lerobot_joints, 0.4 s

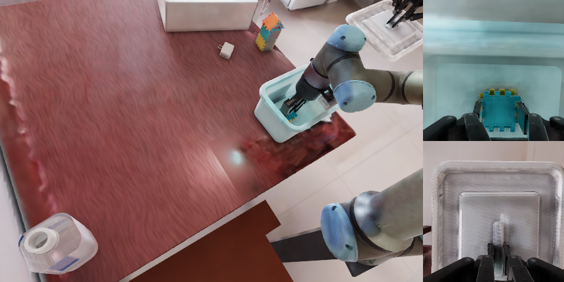R joints 111 -75 82 -98 -91 -84, 511 35 282, 2 -1 -100, -96 -27 -1, 13. L joints 74 -82 134 -143 -90 -30, 422 323 28, 0 0 -100, -26 97 0, 47. Camera 105 848 686, 38 -30 -88, -34 -93 17
{"right_j1.pos": 111.4, "right_j2.pos": -75.5, "right_j3.pos": 81.9, "right_j4.pos": -97.9, "right_j5.pos": -91.1, "right_j6.pos": -83.6, "right_grip.pos": 15, "left_j1.pos": 74.3, "left_j2.pos": -82.1, "left_j3.pos": 133.9, "left_j4.pos": -142.6, "left_j5.pos": -90.5, "left_j6.pos": -30.2, "left_grip.pos": 54}

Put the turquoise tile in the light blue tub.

{"right_j1.pos": 111.4, "right_j2.pos": -75.5, "right_j3.pos": 81.9, "right_j4.pos": -97.9, "right_j5.pos": -91.1, "right_j6.pos": -83.6, "right_grip.pos": 1, "left_j1.pos": 74.3, "left_j2.pos": -85.4, "left_j3.pos": 132.0, "left_j4.pos": -137.0, "left_j5.pos": -90.5, "left_j6.pos": -29.8, "left_grip.pos": 74}
